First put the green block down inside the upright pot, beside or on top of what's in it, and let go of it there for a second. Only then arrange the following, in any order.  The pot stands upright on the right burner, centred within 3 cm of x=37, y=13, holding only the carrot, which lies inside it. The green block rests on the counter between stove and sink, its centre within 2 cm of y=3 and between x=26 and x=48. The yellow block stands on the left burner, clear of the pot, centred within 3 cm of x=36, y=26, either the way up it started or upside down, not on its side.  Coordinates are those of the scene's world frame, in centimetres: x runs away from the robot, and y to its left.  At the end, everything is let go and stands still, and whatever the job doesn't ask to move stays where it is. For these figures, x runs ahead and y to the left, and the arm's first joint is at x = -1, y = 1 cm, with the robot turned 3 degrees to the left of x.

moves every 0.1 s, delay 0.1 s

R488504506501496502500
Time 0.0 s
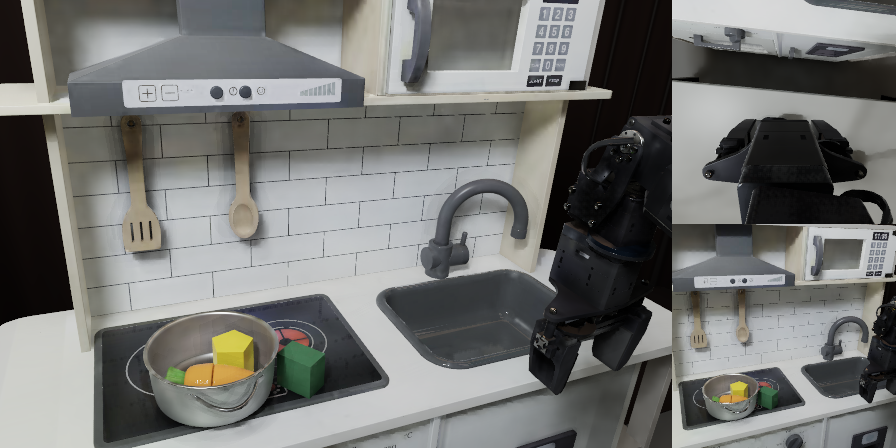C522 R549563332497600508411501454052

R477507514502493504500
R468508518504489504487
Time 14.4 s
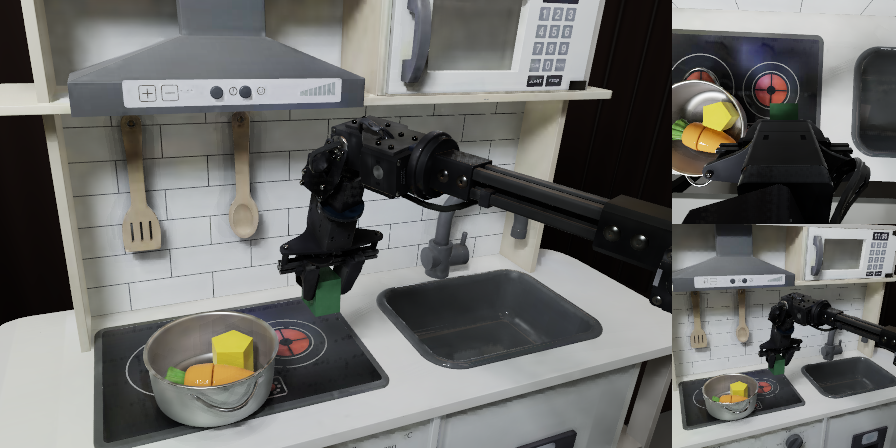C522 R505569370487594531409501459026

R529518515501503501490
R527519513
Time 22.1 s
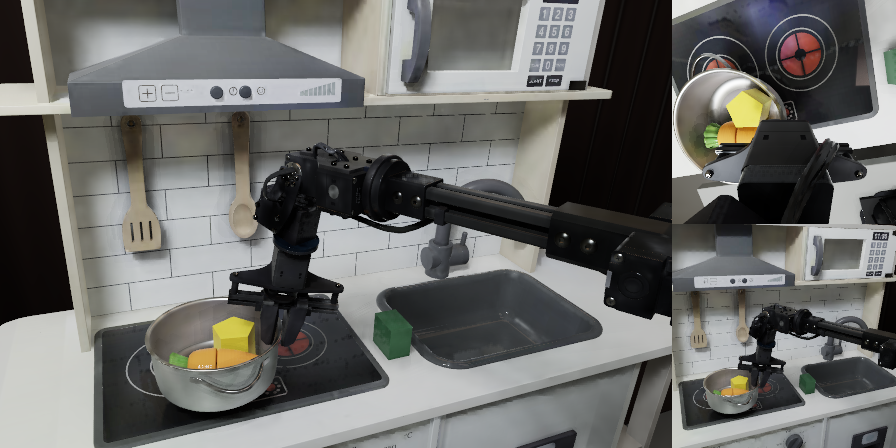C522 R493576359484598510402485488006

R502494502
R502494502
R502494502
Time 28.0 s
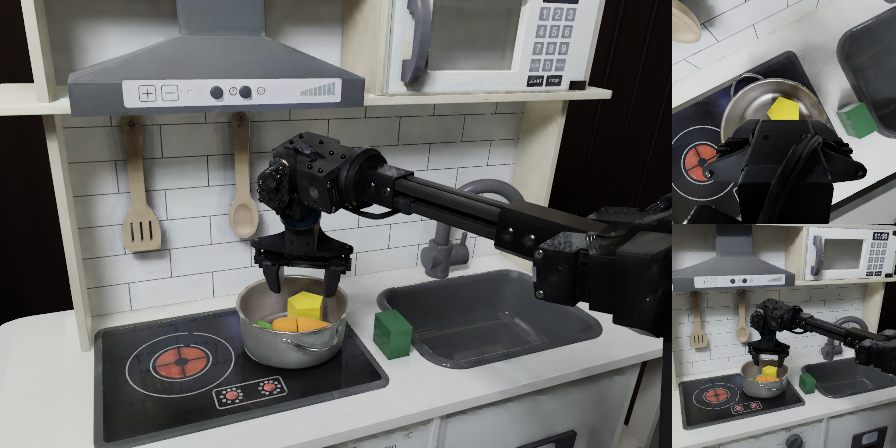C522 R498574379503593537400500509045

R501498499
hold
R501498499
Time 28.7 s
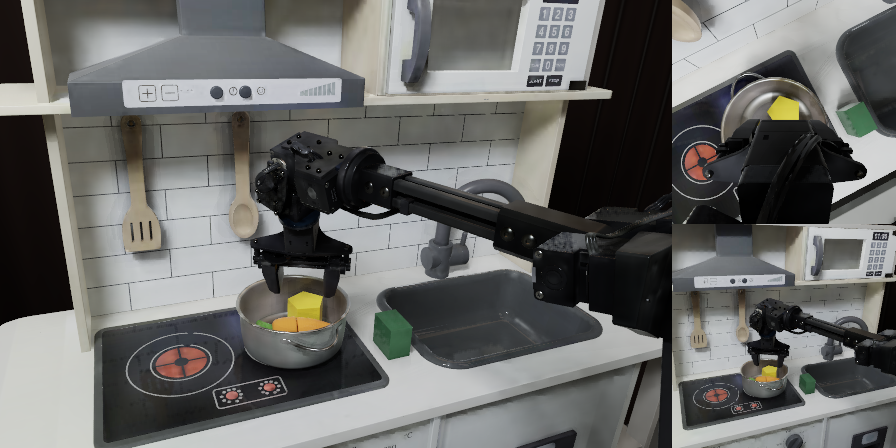C522 R498574379504593537400501509045

R501509505
R503518510
R503523511
R504525510
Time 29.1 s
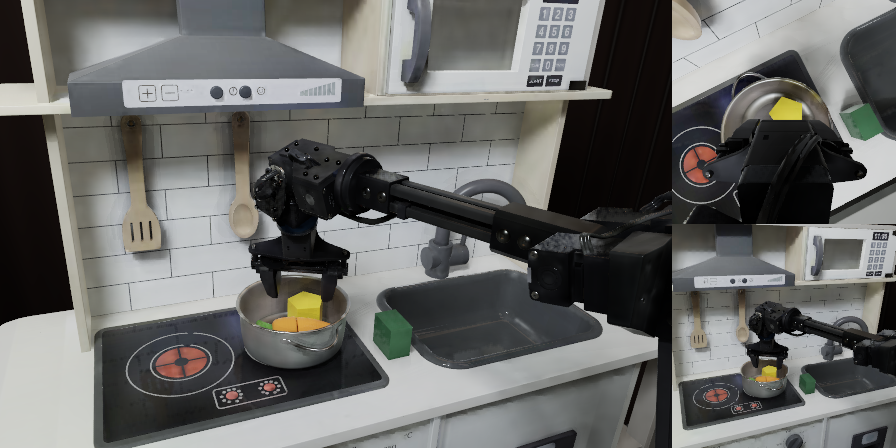C522 R497576380504593537400501508045

R503519509
R503514507
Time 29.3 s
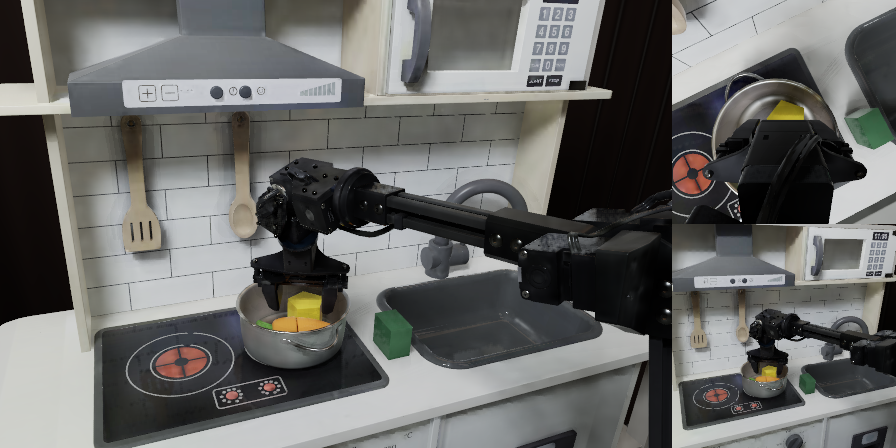C522 R497581381504593537400501508045

R502509505
R502507505
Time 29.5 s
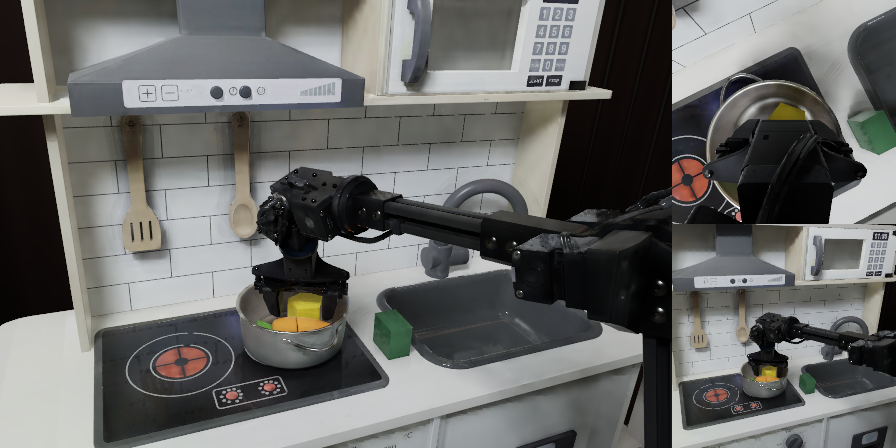C522 R498583382504593537400502508045

R501505504500500501460
R501504503500500501460
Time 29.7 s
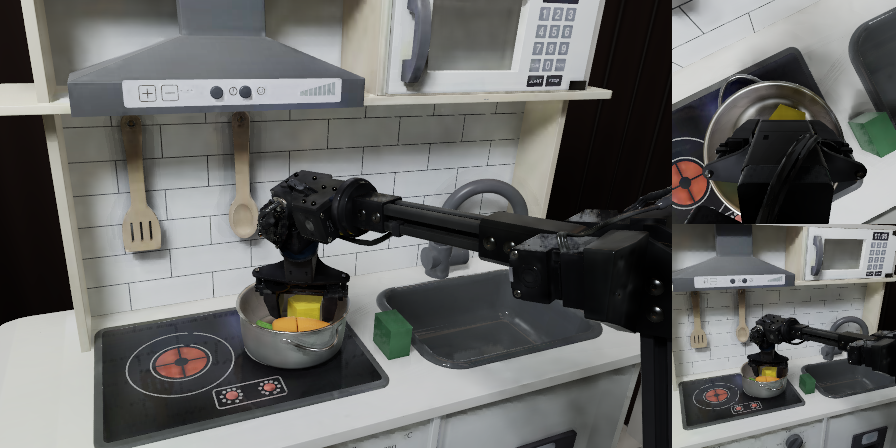C522 R498584383504593537400501508041

R502503503500500501463
R502503503500500501463
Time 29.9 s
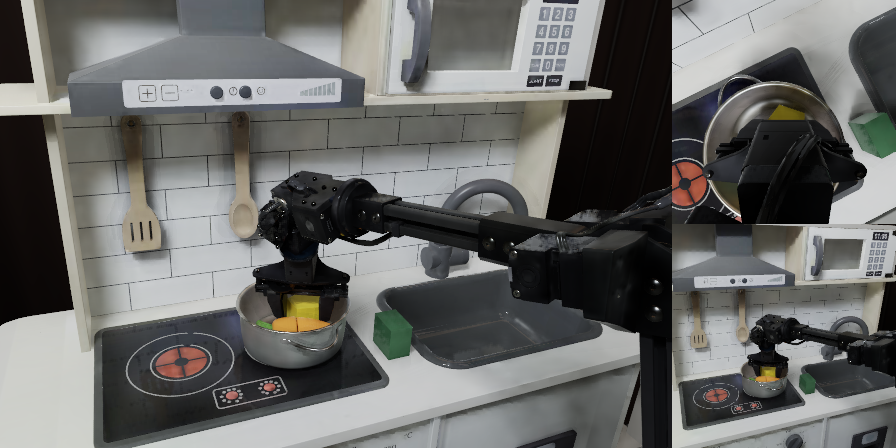C522 R498584383504593537400501508037

R501503502500500501463
R501489501
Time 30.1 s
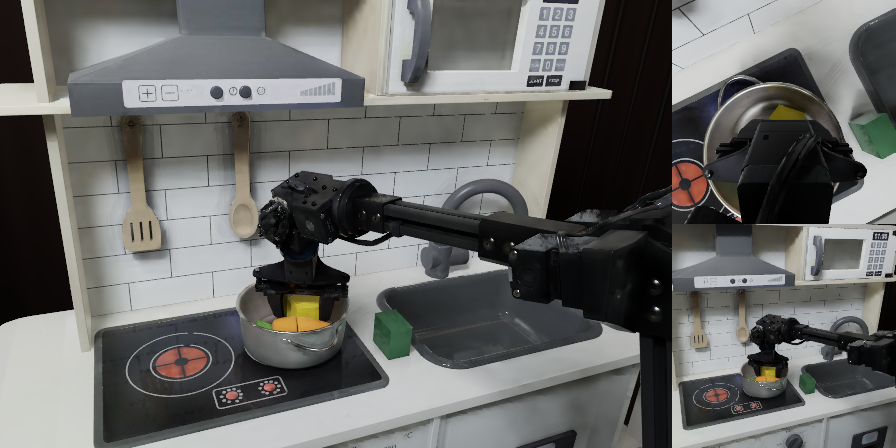C522 R498584383504593537400501508037

R501474500500499502490
R499466497
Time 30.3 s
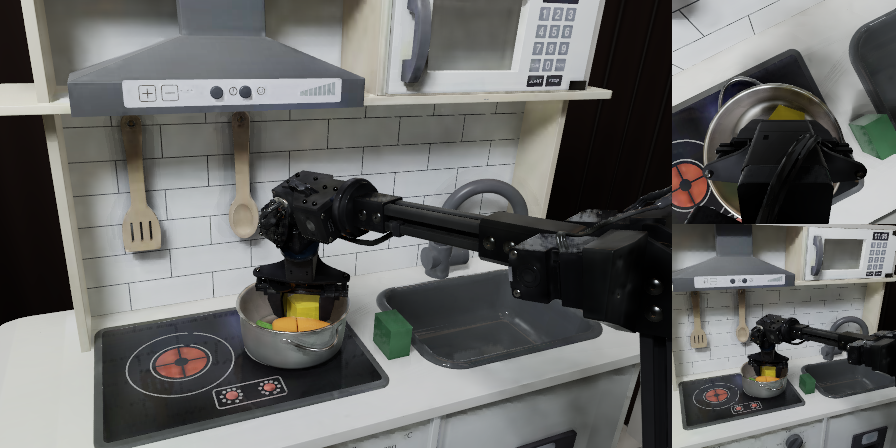C522 R498583383504593537400501509037

R496462495500499502490
R494471495499498500490
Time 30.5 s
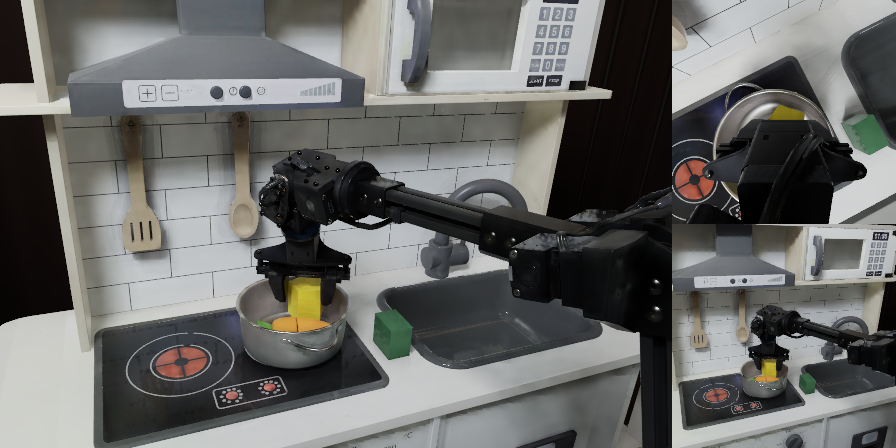C522 R498577383505593536400501509037

R493480496
R494490497
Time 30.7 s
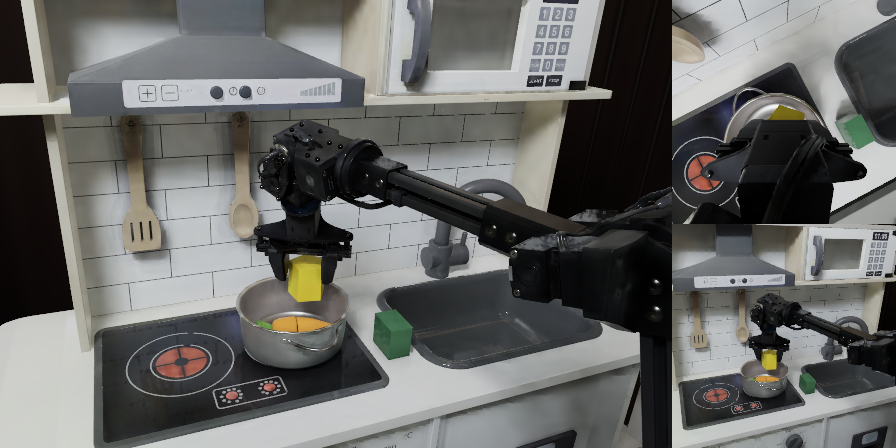C522 R498571383504593537400501510037

R496496497
R498499497
